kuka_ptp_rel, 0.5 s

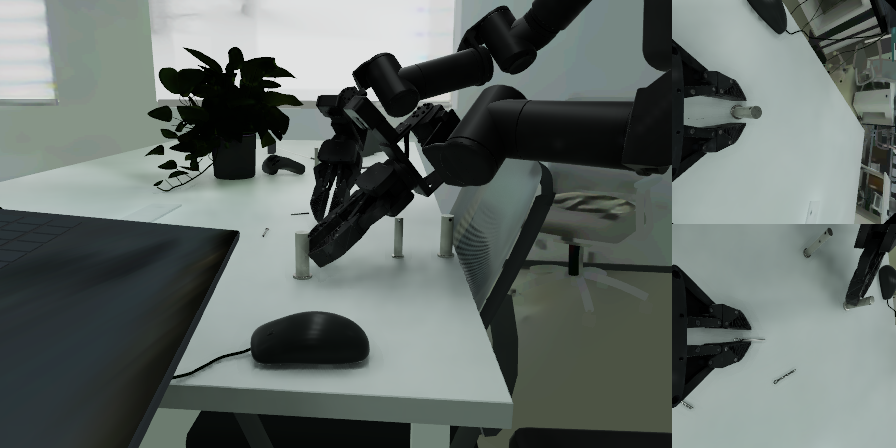R joints -38 -36 48 -69 -9 19 54, 532 -161 18, 17 58 -80, 96 -28 0, 19. L joints -12 12 -39 -91 50 17 69, 505 127 35, 70 33 -63, 42 -91 0, 37. Camera 399 873 258, 10 -97 -24, -99 -10 0

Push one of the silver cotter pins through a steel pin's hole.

R: PTP_REL {A1 -0.07, A2 0.73, A3 0.22, A4 1.56, A5 0.28, A6 -1.02, A7 -0.20}
R: GRIP(18.4)
L: PTP_REL {A1 -2.88, A2 1.45, A3 -3.35, A4 3.75, A5 2.94, A6 -3.80, A7 -0.33}
L: GRIP(35.0)
